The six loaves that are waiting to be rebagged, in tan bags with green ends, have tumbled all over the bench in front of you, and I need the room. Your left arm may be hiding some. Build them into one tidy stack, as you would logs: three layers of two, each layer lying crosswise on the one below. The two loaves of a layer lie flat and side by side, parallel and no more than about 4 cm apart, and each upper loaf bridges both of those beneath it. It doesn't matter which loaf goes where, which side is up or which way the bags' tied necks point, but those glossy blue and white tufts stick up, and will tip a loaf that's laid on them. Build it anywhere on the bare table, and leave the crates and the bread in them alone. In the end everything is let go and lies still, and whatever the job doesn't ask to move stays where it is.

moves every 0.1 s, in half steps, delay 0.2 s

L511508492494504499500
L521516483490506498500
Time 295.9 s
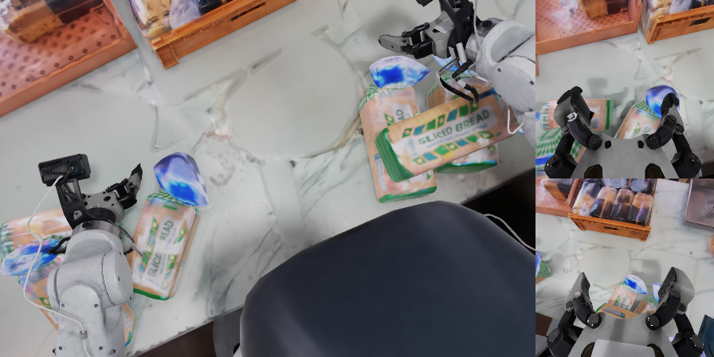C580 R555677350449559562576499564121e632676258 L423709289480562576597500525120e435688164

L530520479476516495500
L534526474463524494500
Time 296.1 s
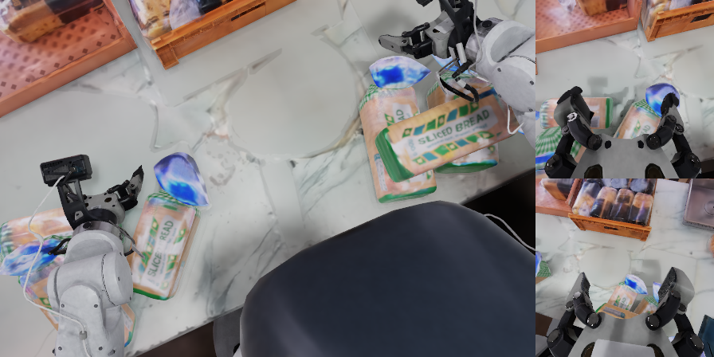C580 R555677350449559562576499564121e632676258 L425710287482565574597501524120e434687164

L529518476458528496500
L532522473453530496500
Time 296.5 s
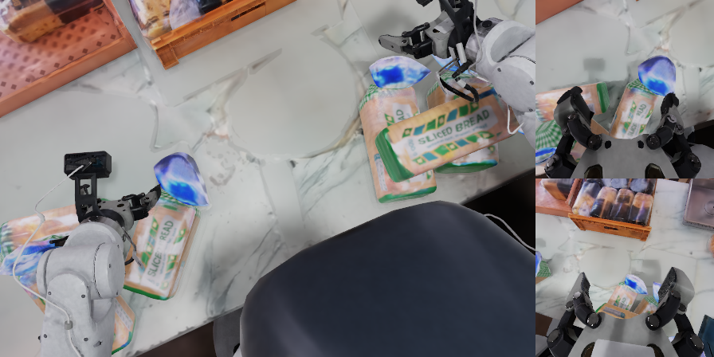C580 R555677350449559562576499564121e632676258 L432716281497583555600500506120e427684171

L516522470456528508500
L508518473463526509500
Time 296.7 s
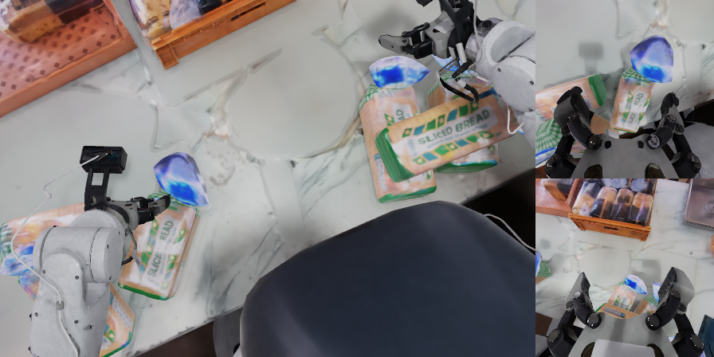C580 R555677350449559562576499564121e632676258 L438720276504594535600499493120e418678180

L505520469462524511500e437398570
L500520467463524514500e452400575
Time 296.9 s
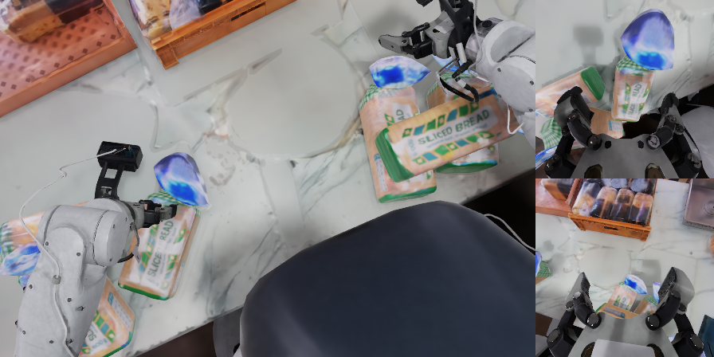C580 R555677350449559562576499564121e632676258 L439721274505597525599499485120e412671185

L497532450475518511500
L501544432485510508500
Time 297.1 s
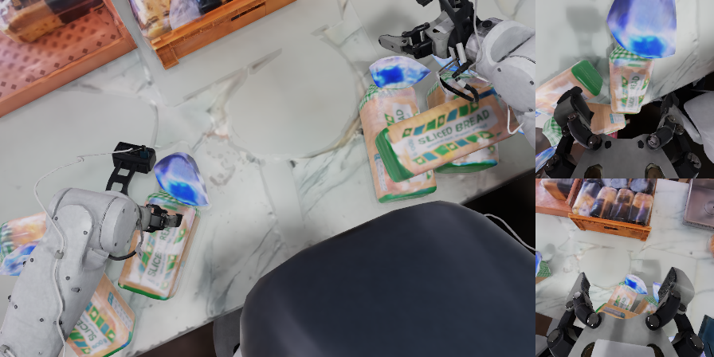C580 R555677350449559562576499564121e632676258 L441724270504599510597498477120e407662191

L509542434492504503500
L511532448e487476476
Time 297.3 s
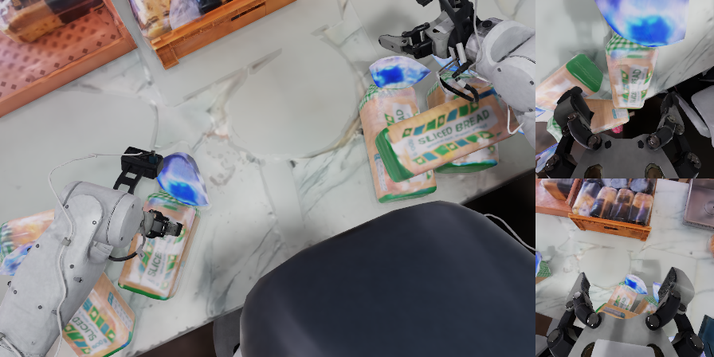C580 R555677350449559562576499564121e632676258 L440727265500600503596500472120e404657194

L502516472e489476490
L496504489
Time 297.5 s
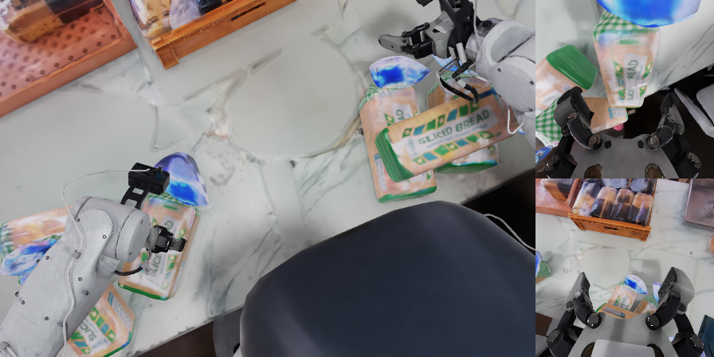C580 R555677350449559562576499564121e632676258 L442731259500600501596500471120e404656191

hold
hold
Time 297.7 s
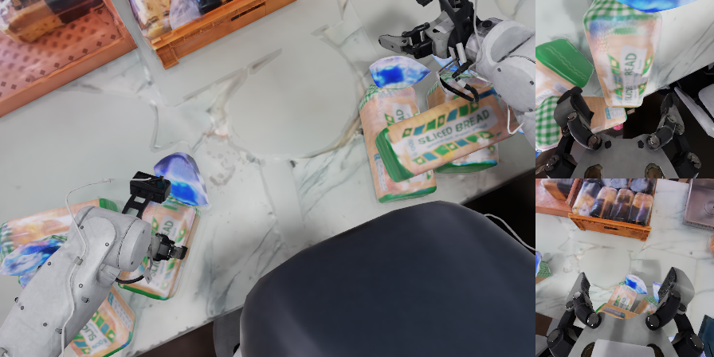C580 R555677350449559562576499564121e632676258 L442732256500600500596500471120e403654190

hold
L499510502
L499520502
L502536501
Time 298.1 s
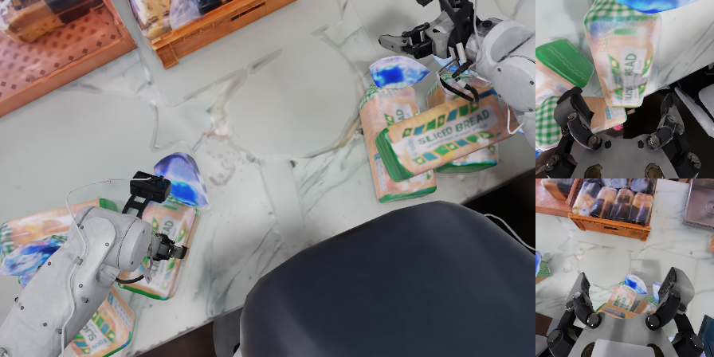C580 R555677350449559562576499564121e632676258 L442733256500600501596500471120e403654190

L503546499e503502517
L504552497e502502519
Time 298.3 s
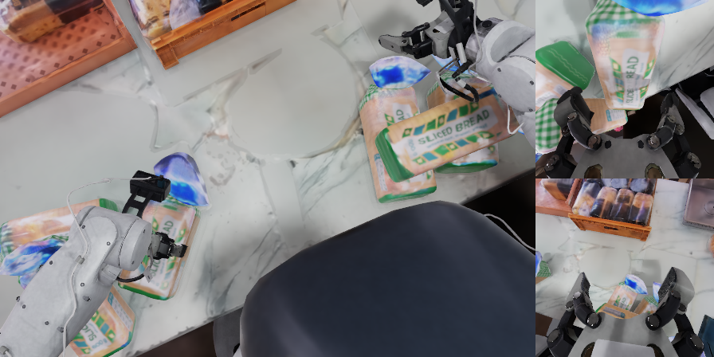C580 R555677350449559562576499564121e632676258 L441735257500600502596501471120e403654190

Re509490500 L497552501
Re509488500 L500546500
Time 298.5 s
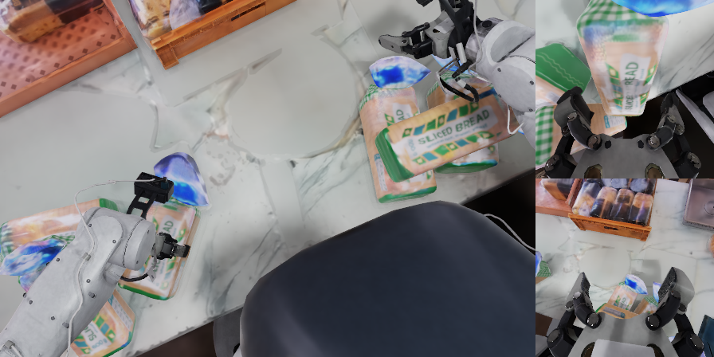C580 R555677350449559562576499564121e633676258 L442741257500600501596500471120e403655192

L503540495
L503528495
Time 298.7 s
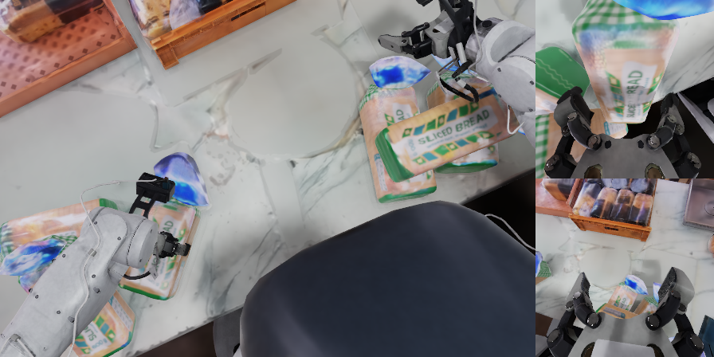C580 R555677350448559562576499565121e633675258 L442744258500600502596501471120e404656193

L502522496
L503512499498502499460e500496509
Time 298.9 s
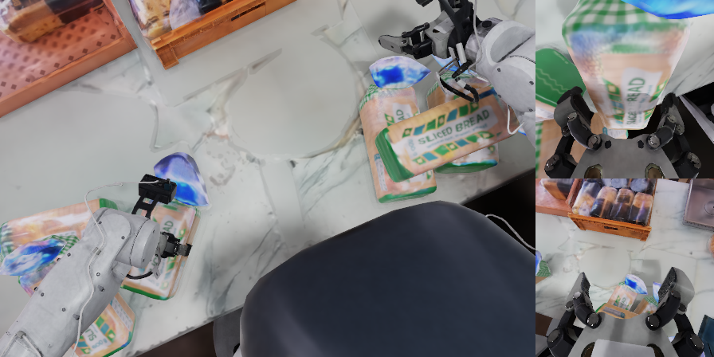C580 R555677349449559562576499565121e633675258 L442748257500600501596500471120e405657193

L504506497498502499460e498494508
L501504498499502502466
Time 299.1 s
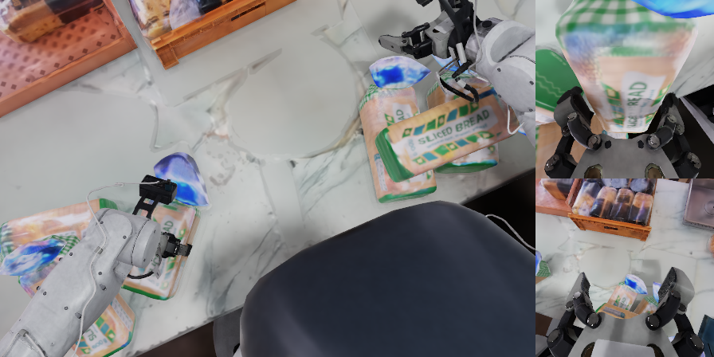C580 R555677350449559562576499564121e633675258 L442749257500600501596500471118e405657194

L501504498500500500467
L501504498500500500468
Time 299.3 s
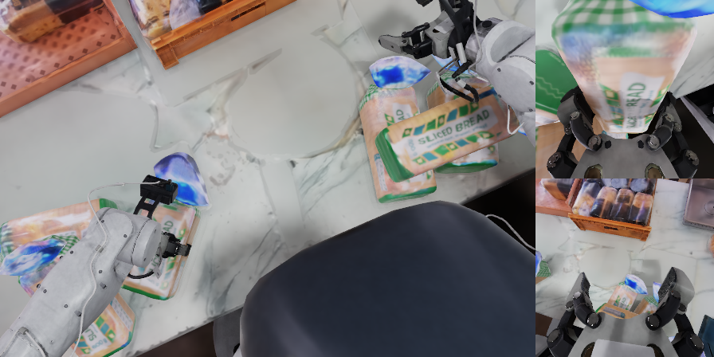C580 R555677350449559562576499564121e634675258 L442749257500600501596500470113e405657194

L501502498500500500469
R502504492 L501484498
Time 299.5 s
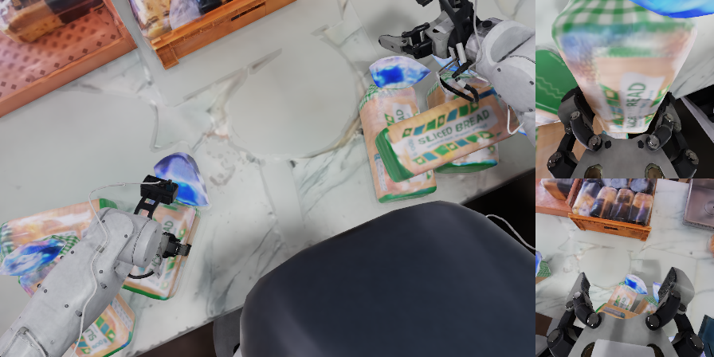C580 R555677350449559562576499564121e634675258 L442749257500600501596500470112e404657194

R505510485498498499500 L503466499
R506516474494490495500 L519446516
R508520468491484491500 L534432536
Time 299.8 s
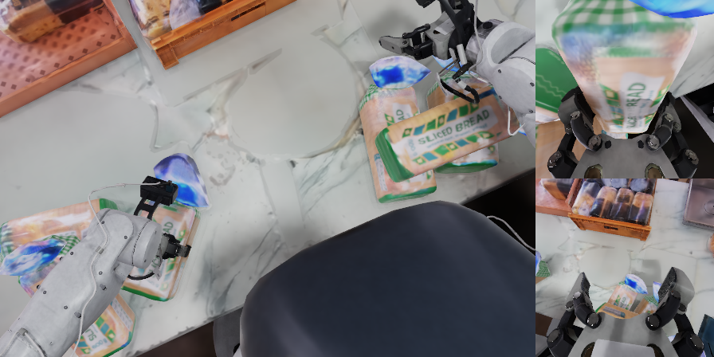C580 R556678349449560562576499564121e634675257 L442748256500600500596500470112e404656194

R510518469489480486500 L552436549503516499490
R512518470486476482500e530450512 L559444554503532499490e510480569
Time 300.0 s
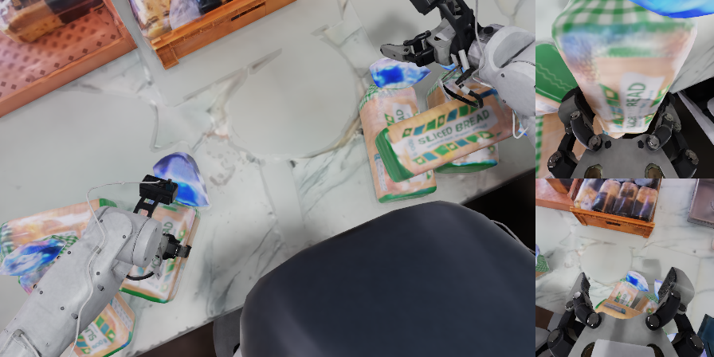C580 R556679346447562558573499568121e634674256 L444743257499600499596500471112e404655195

R513518471487472481500e534436518 L546462543503546499490e507470561
R518520471486472478500 L524474529504556502490
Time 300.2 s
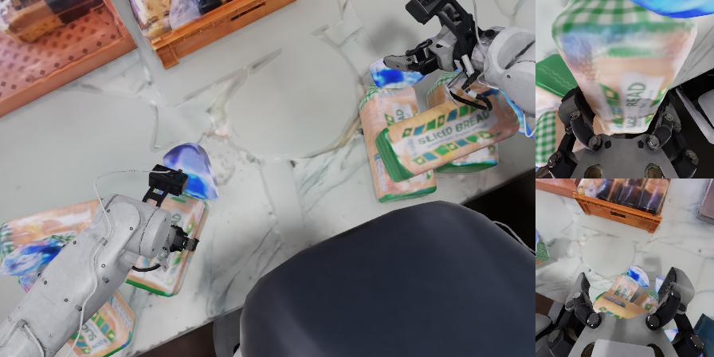C580 R557681342446567550567499574121e636672256 L449737261500600499593500464112e405654200

R516522470486472478500 L515484520502558501490
R513520471489470477500 L519484520500558500490
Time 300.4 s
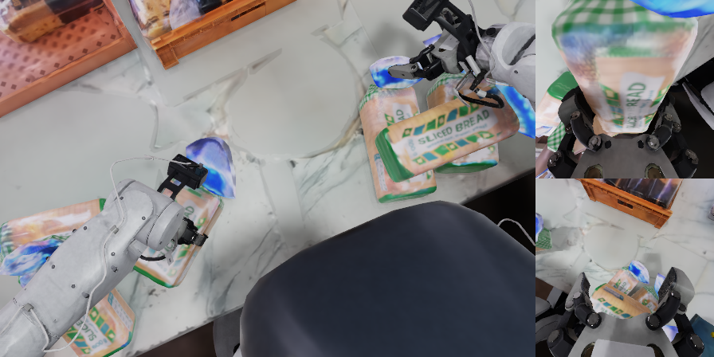C580 R558684338446575538557499582121e640664259 L454734265500600500582500443111e405651207

R516518470489470475500e522416524 L519484522502558501490e505468537
R518518471489470475500e520406523 L519484522502558501490e505462537
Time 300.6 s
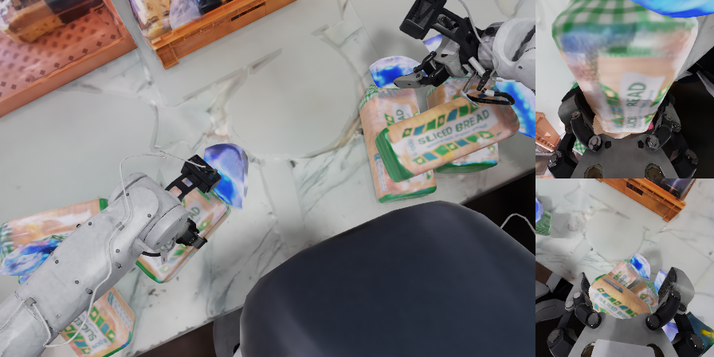C580 R559686334449581529547499588121e642658261 L456732267500600500567499426111e406649210

R521522470490470473500 L517484521502558501490
R519522469492472474500 L519486522502558501490
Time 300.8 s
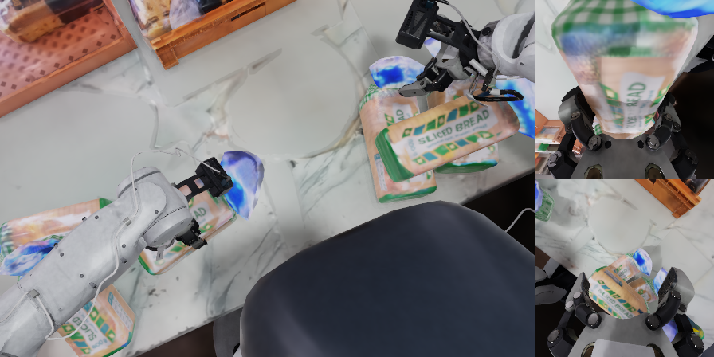C580 R560686332451584522540498592121e643652263 L457732268501600500555500416111e406648212

R519520469495472473500 L519486522502558501490
R521520470497470474500 L520486523502558501490e511470534
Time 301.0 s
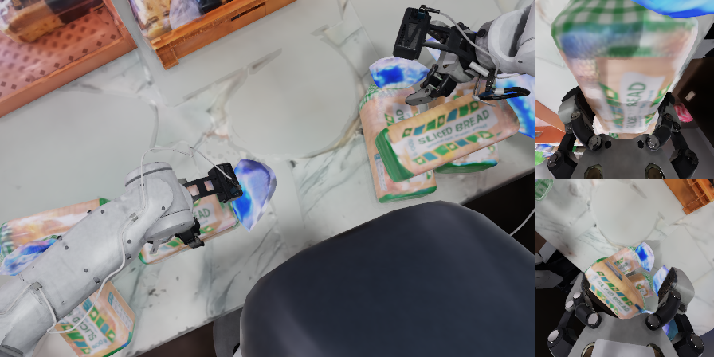C580 R562688329457589515529498596121e644644265 L459730269500600500535500406111e407645215

R521520470497470474500 L520488523502556501490e513468535
R520520467497470472500 L518486524502558501490
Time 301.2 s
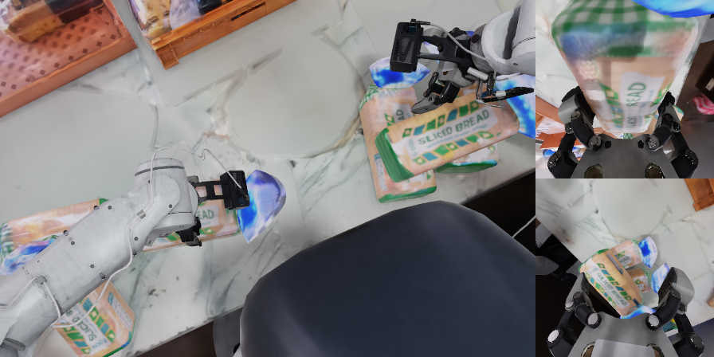C580 R564690326464593509519497598121e644637267 L461730271501600500514500401111e408644218

R520518467499468473500 L517490521500556500490
R521518468501468474500 L519492520500554500490
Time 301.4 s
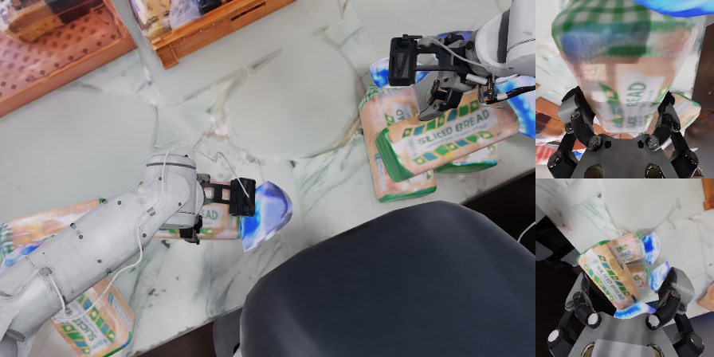C580 R566692323472596505508497600121e643631269 L463729273501600500492500400111e409641221

R521518468502470472500 L521492521503548499490e522436543
R521520468504470473500e481446513 L518492519502544501490
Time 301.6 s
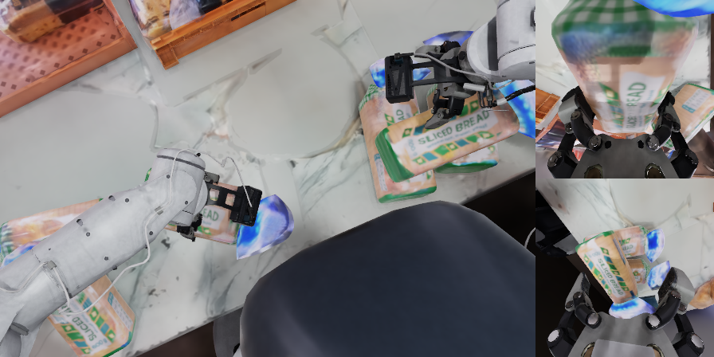C580 R568694319483598502494496600121e641624271 L465728275501600499467500406111e411638225

R522520466506468474500 L507492519502546505490
R522516466506468474500 L507496519503546504490
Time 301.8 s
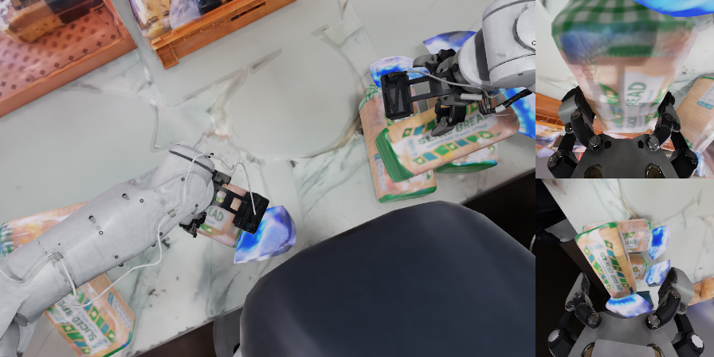C580 R570696316492600502483496598121e640619272 L468728276503600499452501412111e414632229

R526520459505476480500 L516498514501550503490
R529526452505482485500 L521498516501552503490e543456535
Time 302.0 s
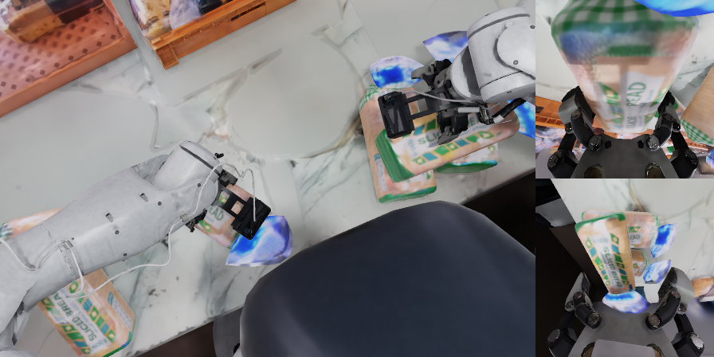C580 R573698313501600504472496596121e639617272 L469728277502600500438501422111e417625234

R519520458501490494500e507484479 L546506524501536503490e558474547
R511512472e499456484 L565514530501520503490
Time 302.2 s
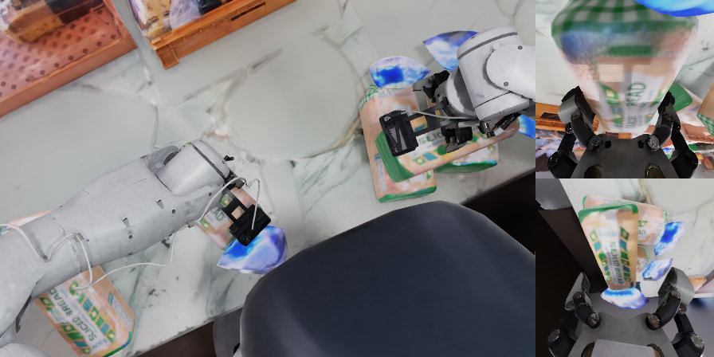C580 R575699310506600506467496594121e639617272 L471728278502600499427501432111e420622236

R516504490 L565516526502510501490
R507504490 L551514517
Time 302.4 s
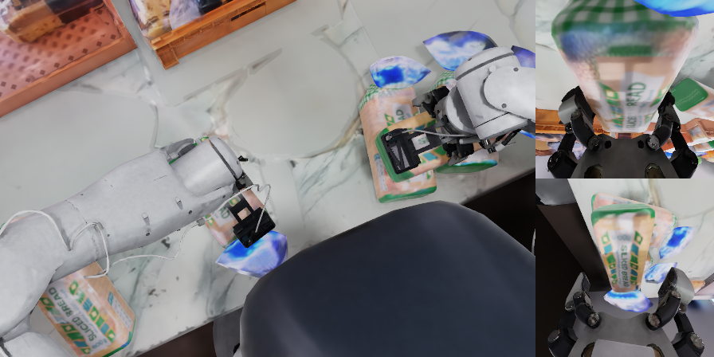C580 R576702305506600506464497593121e640616270 L476729280501600499420500440111e426620241

R502500496e498482495 L528506511e535488520
Re497484496 L513500506e524480511
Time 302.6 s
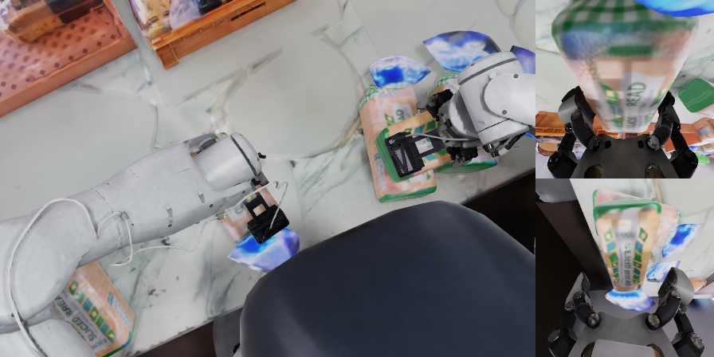C580 R578702304507600506464497593121e640613269 L483732283500600500418500443111e432621245

L497496507
L497496507
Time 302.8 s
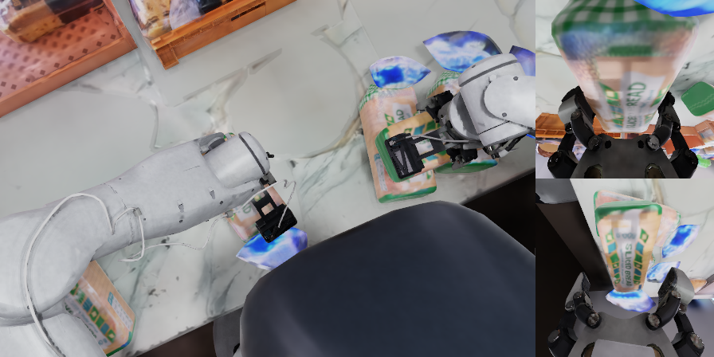C580 R578702304507600506464497593121e640612269 L485732283501600499418500442111e434621246

L502496505
L502496505
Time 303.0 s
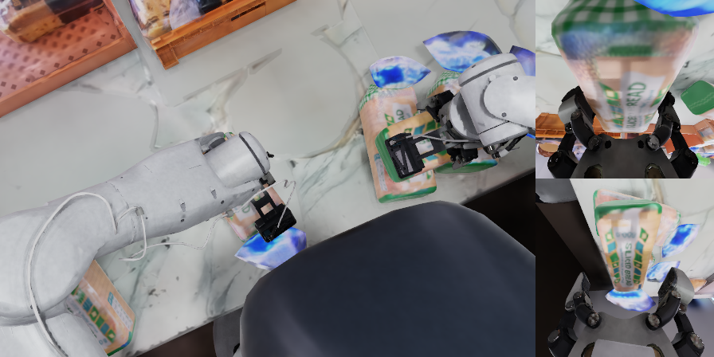C580 R578702304507600506464497593121e640612269 L484732283501600499418500443111e434620246

L502498505
L501498503
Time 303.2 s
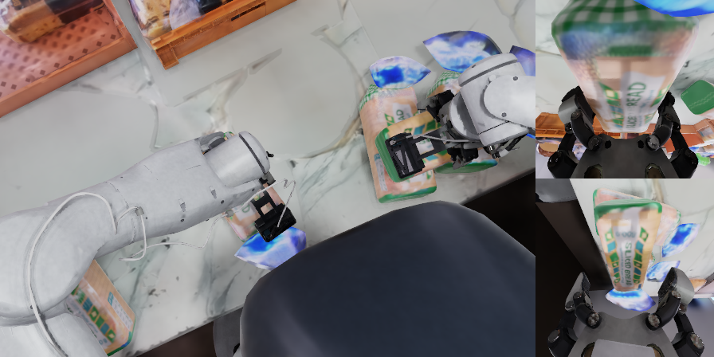C580 R578702304507600506464497593121e640612269 L484732283500600500418500443111e435620246

hold
hold
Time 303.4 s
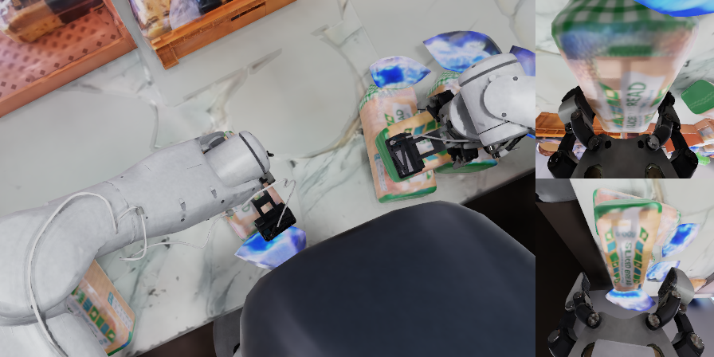C580 R578702304507600506464497593121e640612269 L484732283500600500418500442111e435620246

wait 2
R507508503 L500508500
R515516509497500501500 L500516500
R521524516494500499500 L500528500e525492512
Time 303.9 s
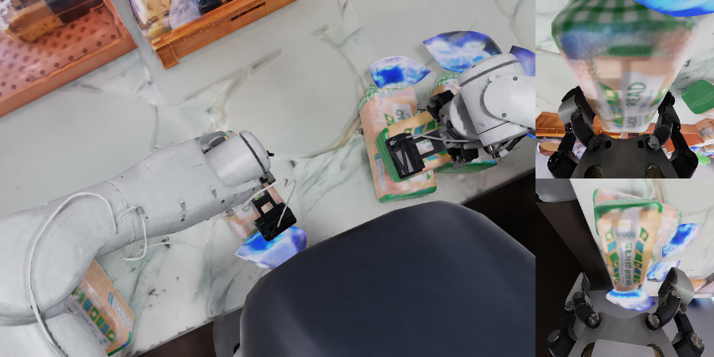C580 R578702304507600506464497593121e640612269 L484732283501600500418500443111e435620247

R527528523494500499500e499506506 L499536497e534490516
R532538521491500500500e500508504 L492538498
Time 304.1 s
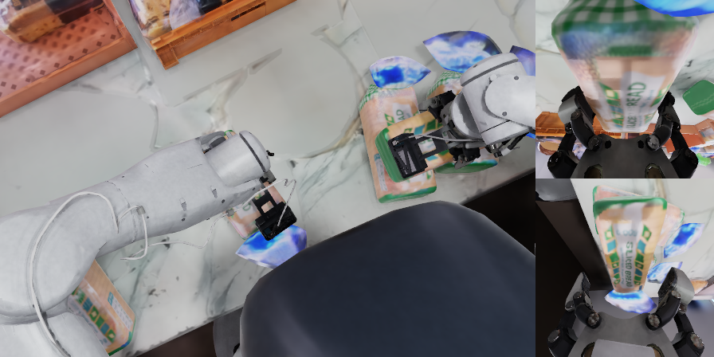C580 R580704305507600505463498593121e640613269 L485733284501600500418501442111e436620247

R542546519492500498500 L491542500
R535552514 L497546496e527514513
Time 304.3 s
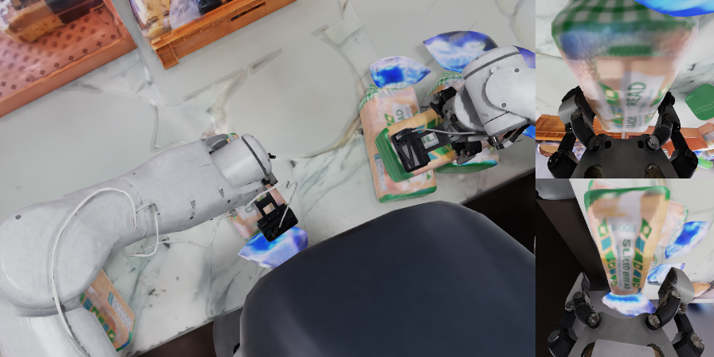C580 R582708307507600503462500593121e640615269 L485737284501600500418501443111e439620249

R527554508 L499544493e531508514
R516546503e502520505 L493534497
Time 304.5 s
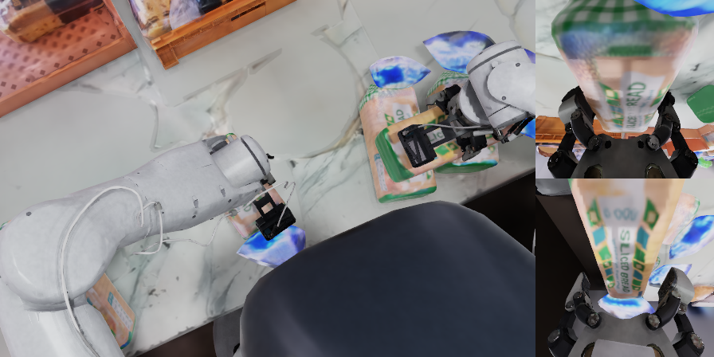C580 R586712309508600501462502592121e641617269 L485741284501600500418501442111e441621250

R507540499e498514508 L494528499
R504528500 L497524496
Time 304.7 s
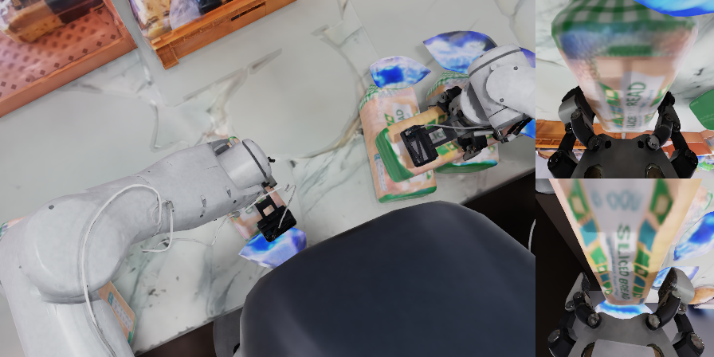C580 R589718310508600500462503593121e642620269 L485744284501600500418501443111e443622251

R503520499 L500518496e519500507
R500510500500502500460 L497510496498500499514e517494506
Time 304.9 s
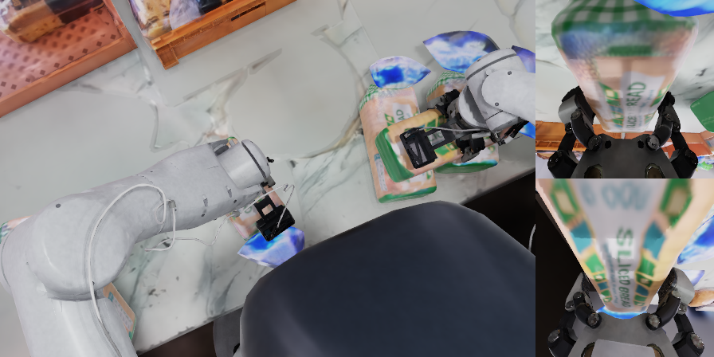C580 R589721310508600500462503593121e642622270 L485747284501600500418501443111e444623251

R501504498500502500460e496494503 L494504499499500502510
R503504495498500499467e496490503 L492502503501500503508
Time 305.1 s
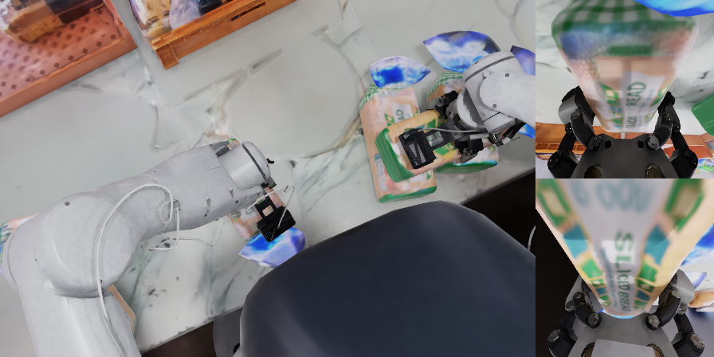C580 R589722311508600501462502593117e642623270 L485748283502600500418501442111e446624252

R503504495498500499469 L496504498
R503504495498500499470 L496504494
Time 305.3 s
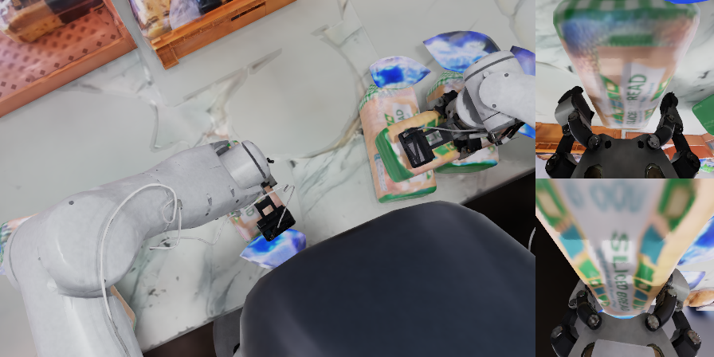C580 R589722311507600501463502593111e641623271 L485748284501600500418501442119e446623252

R503504495498500499471 L495504496
R503504495 L497504496
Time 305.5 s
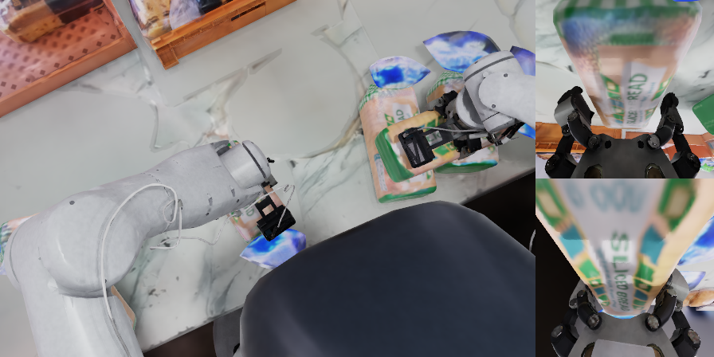C580 R589723311508600501463502593110e641622271 L485748284501600500418501443119e446623252

R503486495 L499484497
R503468495 L499466497
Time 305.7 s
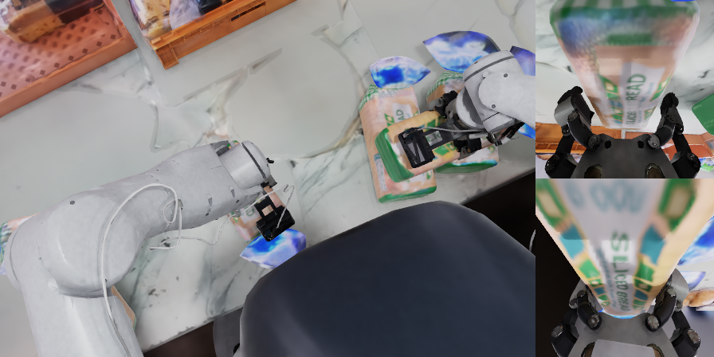C580 R589723311508600501463502593109e641622271 L485748284501600500418501443119e446623252

R481442493498496499490 L498434499
R460420501502490501490e473428505 L498414499
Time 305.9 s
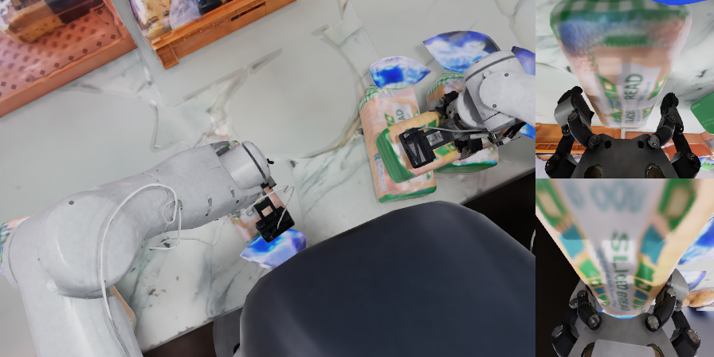C580 R590721310508600500463503593109e641620271 L484746283500600500418500443119e446621252

R436432499504472502490e467440518 L478408485
R430452498504458500490 L460414468e472408461
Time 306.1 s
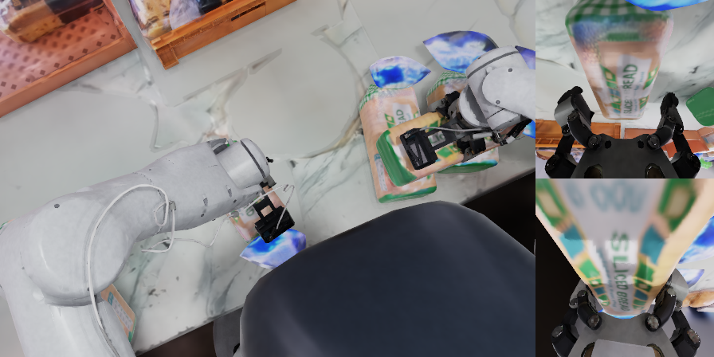C580 R585713308507600498461504592109e638613271 L484737283500600499418500443119e444614250

R420476496501450503490 L433430445e459410446
R416490501501446503490 L415440432
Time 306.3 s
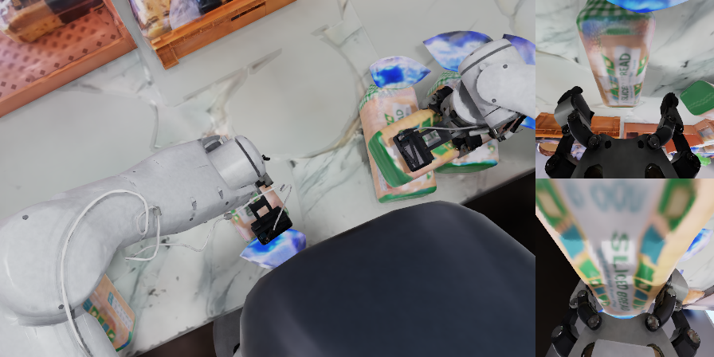C580 R581709308507600500451503587109e636609273 L482731281501600500418501443119e441608247

R415500502499444502490e431470558 L405456420
R414504504497444501490e420468558 L406466417502500501500
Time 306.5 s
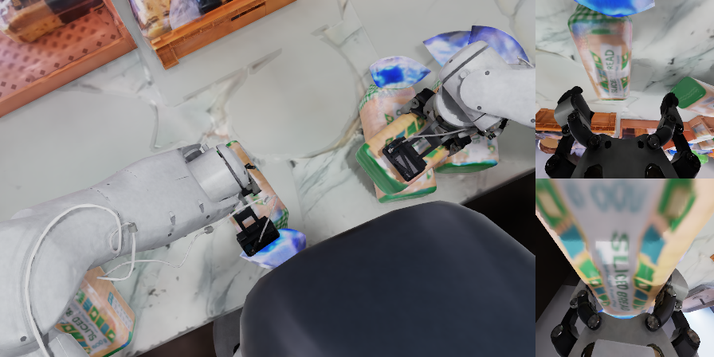C580 R570707308506600502432502573109e631607279 L472723273501600500418500443119e435598239

R417508508498444499490 L404478411505502503500
R415512507500444500490 L405482410509504504500
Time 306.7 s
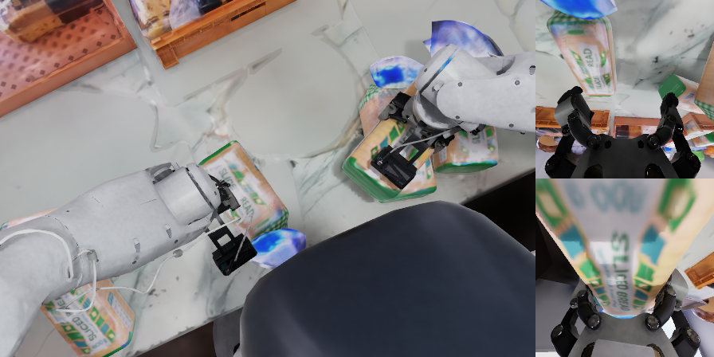C580 R562707308504600502418502558109e624606284 L462719265500600501417501444119e429592231

R415514507499444502490e420490544 L405490410511504505500
R415514507497446501490e413484539 L408494409512504503500
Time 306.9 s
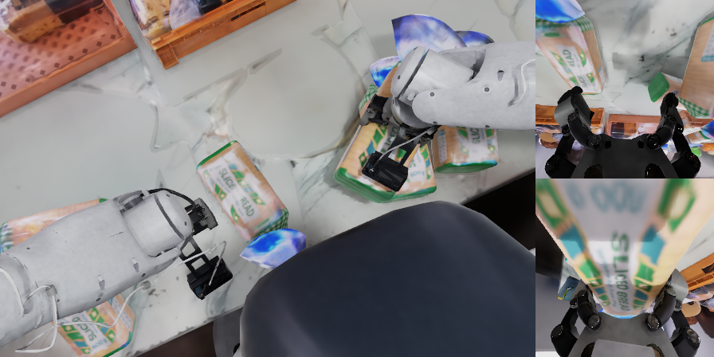C580 R553709309504600503408502540108e616605290 L452717256498600505416501446119e423589222

R416514510500446500490 L416500410512504503500e457486389
R414514511499446502490 L424506412510502502500e471488401
